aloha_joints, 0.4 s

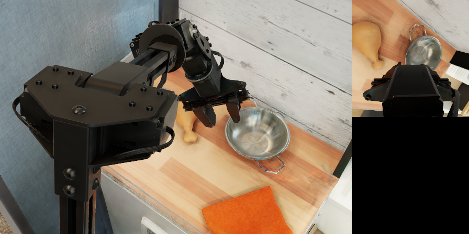R joints 23 22 9 -28 57 5, 361 95 71, 22 -35 -91, 51 -76 41, 31. Camera -2 -120 614, 46 39 -80, 64 -77 0
[0.409, 0.392, 0.156, -0.491, 0.994, 0.093, 0.63]

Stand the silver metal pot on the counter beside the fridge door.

[0.418, 0.431, 0.124, -0.501, 1.001, 0.125, 0.62]
